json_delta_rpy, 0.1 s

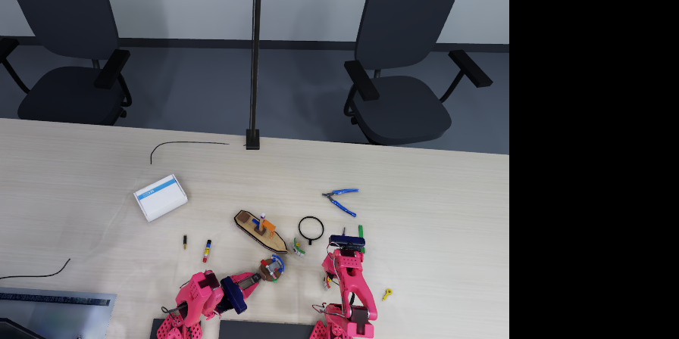R 135 -201 40, 0 -1 -100, 57 82 -1, 3. L 123 15 18, 51 -74 -43, -83 -56 0, 19. Camera -105 24 878, 57 0 -82, 4 -100 3

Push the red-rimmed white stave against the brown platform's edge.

{"right": {"grip": 0.00}, "left": {"grip": 0.00}}
